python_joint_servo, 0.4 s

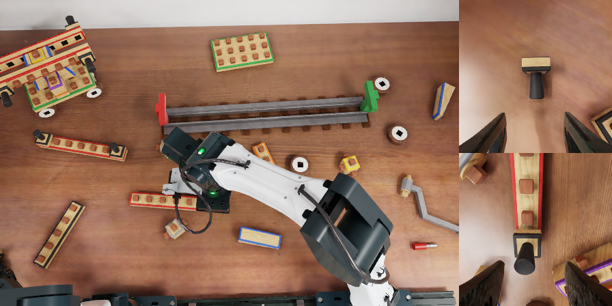R joints 52 119 89 -60 0 -32, 242 60 74, 0 1 -100, 99 -11 0, 57. L joints 94 86 30 -9 34 51, 72 530 48, 53 39 -76, 59 -81 0, 53. Camera 31 29 898, 35 0 -94, -3 -100 -1
right.servo_j([0.902, 2.071, 1.558, -1.054, 0.002, -0.557])
right.gripper.move(0.057)
left.servo_j([1.642, 1.497, 0.518, -0.154, 0.595, 0.889])
left.gripper.move(0.053)

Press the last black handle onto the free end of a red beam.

left.servo_j([1.620, 1.520, 0.510, -0.109, 0.588, 0.865])
left.gripper.move(0.054)
